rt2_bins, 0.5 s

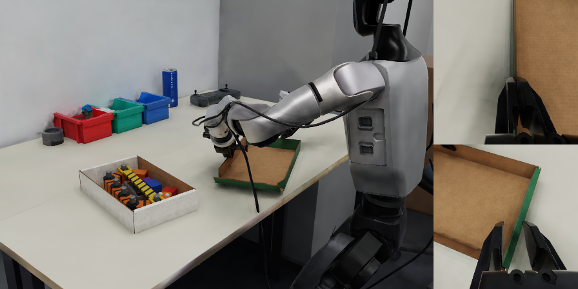R 298 -116 49, 50 46 -73, 67 -74 -1, 25. L 344 78 31, 21 -60 -77, -93 -36 2, 2. Camera -319 966 478, 58 -73 -35, -78 -62 0

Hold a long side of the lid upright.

0 112 135 130 126 131 199 173 128 128 128 128 128 128 255
